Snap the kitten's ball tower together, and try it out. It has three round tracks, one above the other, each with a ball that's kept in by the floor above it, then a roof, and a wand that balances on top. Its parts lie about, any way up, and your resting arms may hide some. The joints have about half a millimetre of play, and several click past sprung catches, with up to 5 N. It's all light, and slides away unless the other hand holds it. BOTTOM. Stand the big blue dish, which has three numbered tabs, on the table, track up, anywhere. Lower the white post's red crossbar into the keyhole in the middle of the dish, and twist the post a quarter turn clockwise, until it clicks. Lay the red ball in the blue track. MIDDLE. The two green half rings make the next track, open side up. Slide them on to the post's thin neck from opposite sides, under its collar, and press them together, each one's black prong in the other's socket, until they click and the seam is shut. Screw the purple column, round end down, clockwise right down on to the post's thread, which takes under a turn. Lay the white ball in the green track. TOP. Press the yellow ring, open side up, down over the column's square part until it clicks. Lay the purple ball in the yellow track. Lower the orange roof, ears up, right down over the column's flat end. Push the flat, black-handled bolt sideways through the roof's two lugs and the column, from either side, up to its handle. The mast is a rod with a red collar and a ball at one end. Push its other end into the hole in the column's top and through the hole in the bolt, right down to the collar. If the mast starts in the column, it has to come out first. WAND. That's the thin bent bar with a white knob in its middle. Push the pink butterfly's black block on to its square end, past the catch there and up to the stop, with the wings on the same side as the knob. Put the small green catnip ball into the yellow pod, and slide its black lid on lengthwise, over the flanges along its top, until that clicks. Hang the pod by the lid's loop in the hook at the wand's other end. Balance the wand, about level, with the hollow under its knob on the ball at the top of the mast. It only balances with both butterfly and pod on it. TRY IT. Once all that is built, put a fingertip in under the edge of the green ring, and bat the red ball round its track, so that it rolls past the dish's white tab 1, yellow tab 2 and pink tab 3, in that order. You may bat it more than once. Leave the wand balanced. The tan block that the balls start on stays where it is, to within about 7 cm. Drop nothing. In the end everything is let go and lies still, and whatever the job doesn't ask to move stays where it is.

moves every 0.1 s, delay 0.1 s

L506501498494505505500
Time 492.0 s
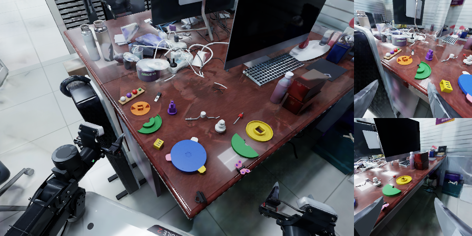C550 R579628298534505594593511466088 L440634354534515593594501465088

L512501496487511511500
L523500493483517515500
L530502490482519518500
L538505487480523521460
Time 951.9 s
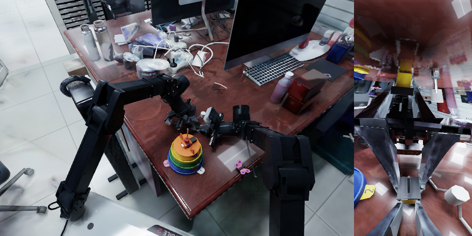C550 R522660377417543534537498593021 L518657377557579479533502594032

R498504500 L492500498500501502512
R501504500 L496500499500500501510
R502504501 L496502500
R502504501 L497502501
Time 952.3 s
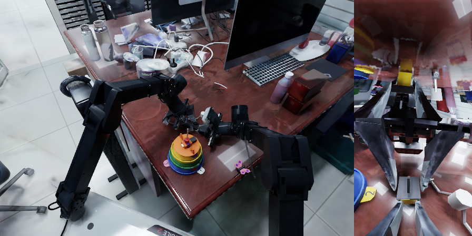C550 R521660376416543534536498593021 L516656377558579478533503595043

R502504500 L498502501
R502504500 L494498503
R502504501 L490493504
R502504501 L485485505
R502504500 L481480507
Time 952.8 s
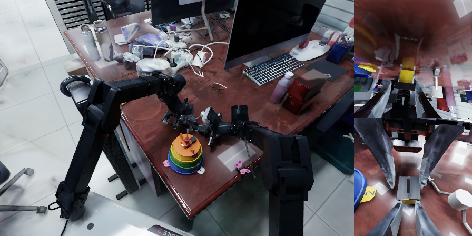C550 R521660376416543534536498593021 L515653377558579478533503594043

R508491498500502499490 L486487505
R515477496501502499490 L493496501501501503500
R515476496 L496503499500501503500
R521471493503501501490 L498504499501501503500
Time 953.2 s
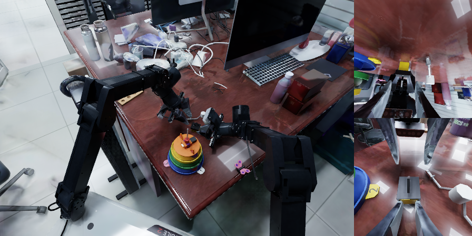C550 R525660374419548534539500592021 L511649379558578478532502595043

R525466489505500502490 L497505500
R522465489505499502490 L497505500
R523469487505499502490 L497505500
R525473484505499503490 L498505500
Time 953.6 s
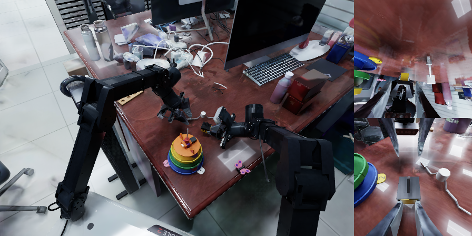C550 R535655370422550537543500590021 L511649379558579478532502595043

R528473482505499503490 L498504501
R518475489506498504490 L498505501
R519478489506498504490 L497504501
R522481486506499504490 L497505501
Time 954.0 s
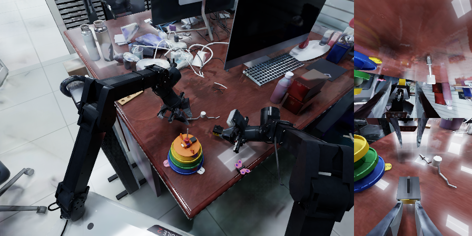C550 R545653364423552538544501590021 L511649379558578478532502595043

R528481482505499504490 L497505501
R520480490506499504490 L497505501
R516485491506499504490 L497505501
R514489491507499504490 L497505501
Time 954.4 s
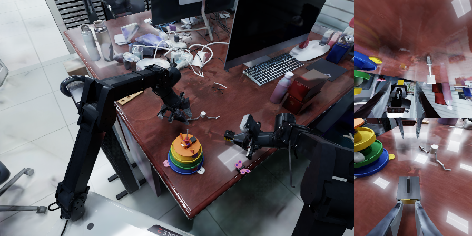C550 R554653358424552538546502589021 L511649379558579478533502595043

R517490491507500505490 L497505500
R515488494507500504490 L498503500
R508489498507499504490 L499503500
R502491501507498504490 L499502500
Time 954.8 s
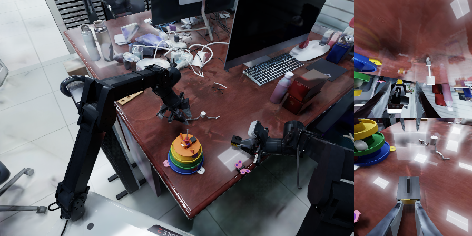C550 R561656353425552540548501588021 L511649379557580479533502595043

R501493502507499505490 L499502500
R501494503506499505490 L500502500
R501492504506499504490 L500502500
R501490504507499504490 L500502500
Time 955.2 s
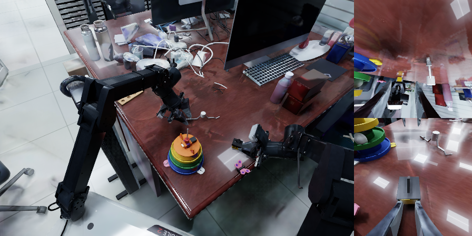C550 R562659352424552540548502588021 L511649379557580479533502594043

R501491504507499504490 L499503500
R501492504507499504490 L499503500
R501490504506499504490 L499502500
R501490504505500503490 L499503500
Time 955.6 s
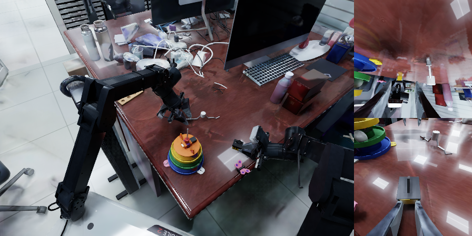C550 R562660352423549541547501588021 L511649379557580479533502594043

R501490504504500502490 L499503500
R501490504504500502490 L499503500
R500490504504500502490 L499503500
R500490504504500502490 L499503500
R501490504504500501490 L500502500
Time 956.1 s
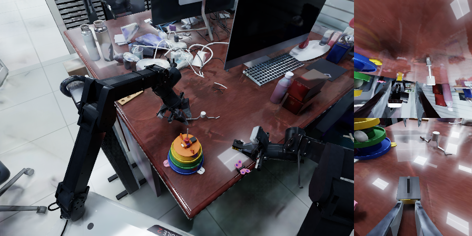C550 R562660352423549541547500588021 L511649379556580479533502595043

R501489504504499501490
R501490504504500501490
R500490504504500502490
R500490505504500502490
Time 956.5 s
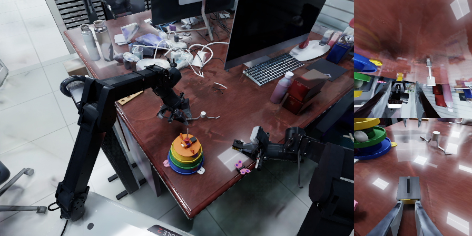C550 R562660352423549541547500588021 L511650379556580479533502594043

R501489504504500501490
R501490504504500501490
R501490505504500501490
R501490504504500501490
R501490504504500501490
R501490504504500501490
R501490504504500501490
R501490504504500501490
R500490504504500501490
R500491503503499502490
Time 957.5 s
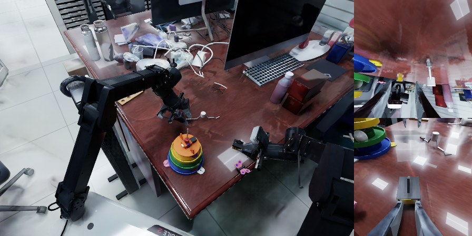C550 R563659353423549542547499588021 L511650379556580479533502594043

R499493502503499502490
R499494502502499502490
R498494502502500502490
R498494501502500502490
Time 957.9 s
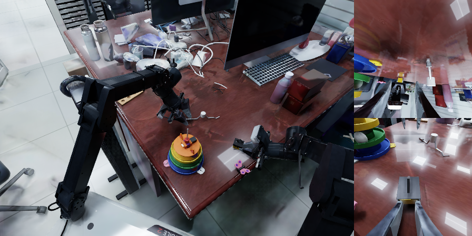C550 R563659353423549542547499588021 L511650379556580479533502594043

R498495501502499502490
R498494502502499502490
R498493502502499502490
R498494502502499502490
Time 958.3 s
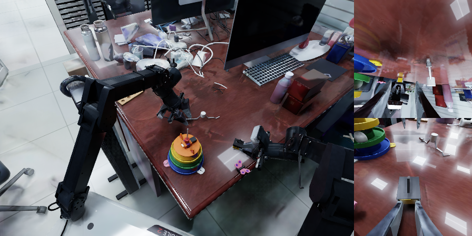C550 R563659353423549542548499588021 L511650379556580479533502594043

R498494502502499502490
R499497501502500501490
R500500501
R500501501
R501499502
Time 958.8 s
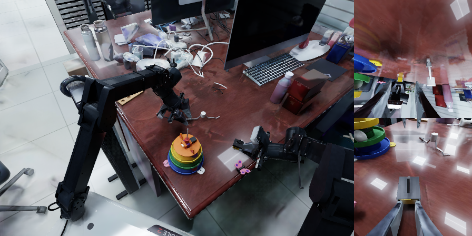C550 R563660353424549543548498588021 L511650379556580479533502594043

R500499501501500501514
R499499501501500501514
R499499501501500501512
R499498501
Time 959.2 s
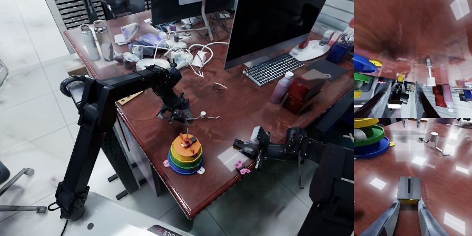C550 R563660353424548543548497588034 L511650379556580479533502594043

R499498501
R499498501
R499498501
R503493499
R507488496
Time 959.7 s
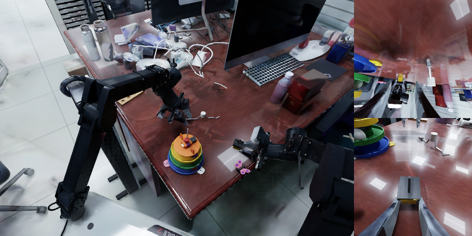C550 R563660353424549543548498588034 L511650379556580479533502594043

R513481493
R518476491
R515470487500499500500
R509465484498499500500
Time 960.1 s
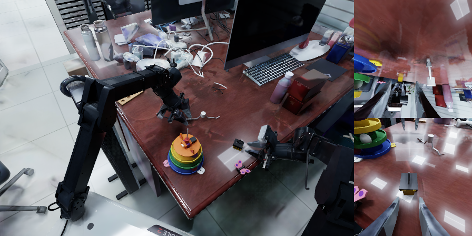C550 R570654349424550543549499587034 L511650379556580479533502594043

R500467479488502494512
R494473475478504488512
R488480473471509483506
R485485471469513480500
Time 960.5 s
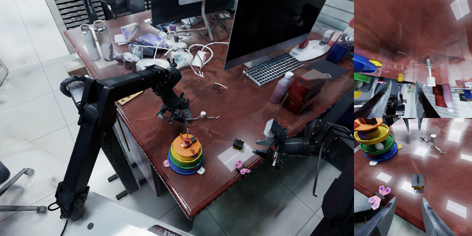C550 R568643341434568533553510584045 L511650379556580479533502594043

R484491472471518476500
R484496472474522474500
R485502476481523474500
R488506480486524475500
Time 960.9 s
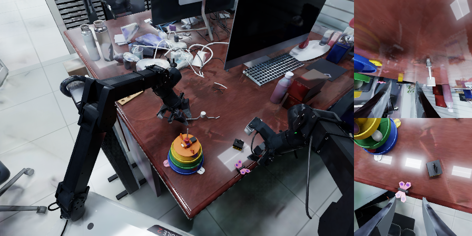C550 R561640331467592519574513566045 L511650379556580479533502594043

R492515489493520480500
R494522495497516485500
R498515500500510492500
R501504503501505496500
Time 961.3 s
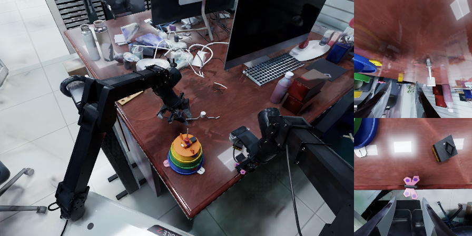C550 R557647327490598514586502550045 L511650379556580479533502594043

R502498504
R501498502
R500498502
R500498502
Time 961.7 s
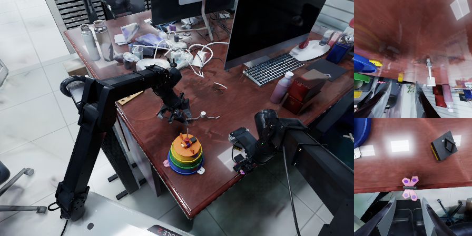C550 R558647328491598515587500549045 L511650379556580479533502594043

R500498503
R500498503
R500498502
R500498502
R500498502
R500498502
R500498502
R500498502
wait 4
R499509502
R499516503
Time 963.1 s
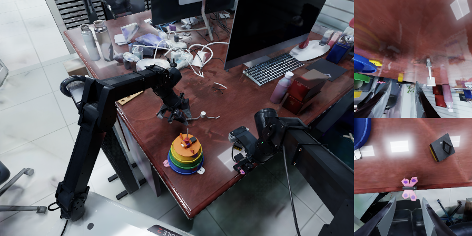C550 R558647328491598517587499549045 L511650379556580479533502594043

R499520503
R499518502
R499514502
R499512501
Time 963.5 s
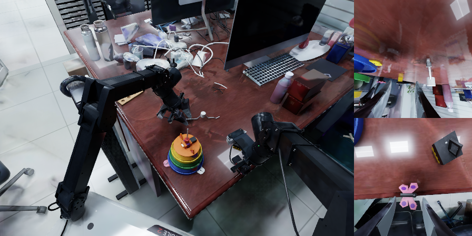C550 R557653329491598517587499549045 L511650379556580479533502594043

R499511501
R499511500
R499511500
R499511500
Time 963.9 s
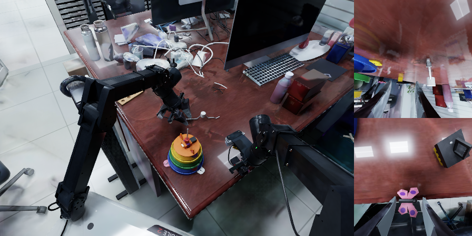C550 R557656330491598517587499549045 L511650379556580479533502594043

R499508500
R500505499
R500503499
R500503498
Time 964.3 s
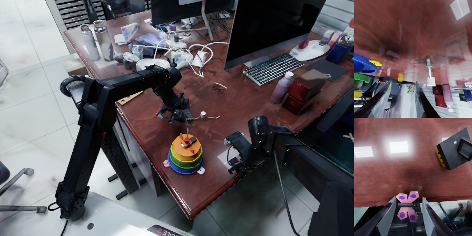C550 R557657330491598517587499549045 L511650379556580479533502594043

R500503498
R500503498
R500503498
R500503498
R500502499
R500502499
hold
R500501500500499500460
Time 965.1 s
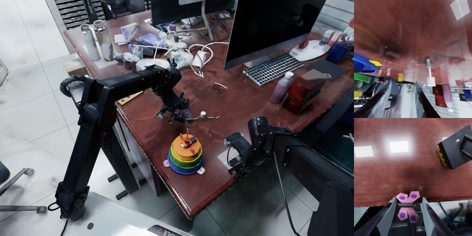C550 R557658330491598516587500549045 L511650379556580479533502594043

R500501500500499500460
R500501500500499500468
R500501500500500501469
R500501500500500501469
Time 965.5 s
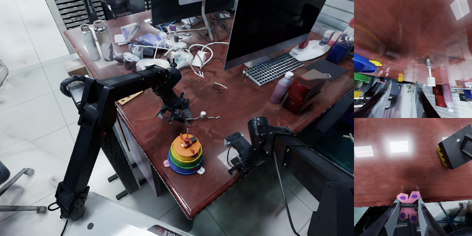C550 R557658330491598516587500549031 L511650379556580479533502594043

hold
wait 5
R499484502 L496486500
R498467505 L493471500
R496456510507491500490 L498456495506506496482
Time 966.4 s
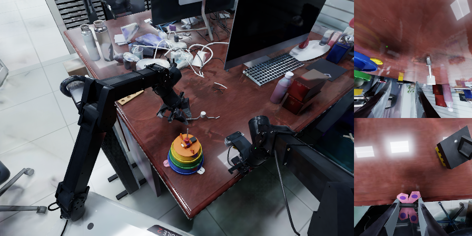C550 R557653331491598516587500549031 L511646379556580478533502594043

R493455512512482499490 L504448489511512491482
R491459515519471498490 L515442483519521482489
R490462518524465496490 L525441476524527477500
R490464520529461493490 L533443473530531473500
